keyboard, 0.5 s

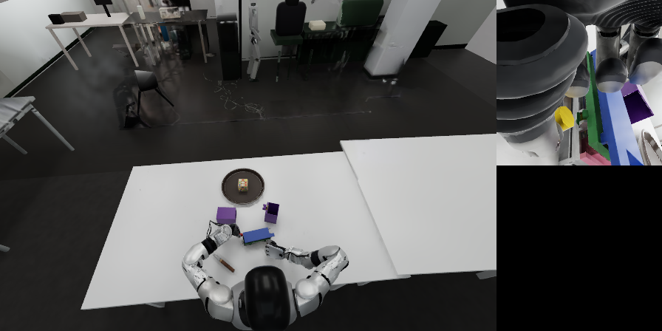R 96 1036 335, -8 70 71, 99 0 12, 13, tips -5 -86 128, -7 -113 129, 4 -79 86, 19 -84 84, 33 -87 74. L -62 1021 385, 60 75 -29, -21 50 84, 13, tips -10 83 132, -12 109 132, -1 79 85, 14 83 83, 28 83 77. Camera 1062, -1 77 64, 100 2 0

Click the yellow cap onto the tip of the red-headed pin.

R> r11 x13 L> x13
